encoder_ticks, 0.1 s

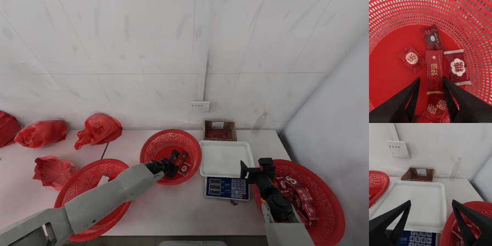R joints 30 -4 -3 125 -3 -25 0, 450 -251 208, 94 -1 -35, 0 -100 3, 89. L joints 24 46 -63 -96 53 37 -12, 512 127 21, 43 -32 -84, -61 -79 -1, 48. Torso joints -205. Base. Camera 159 61 820, 66 0 -75, 0 -100 0
2394,1998,2016,3474,2013,1759,2049,89,2316,2572,1331,953,2654,2470,1917,48,-205,0,0,2048

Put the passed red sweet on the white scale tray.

2394,1998,2016,3474,2013,1759,2049,89,2316,2572,1331,953,2654,2470,1917,47,-205,0,0,2048
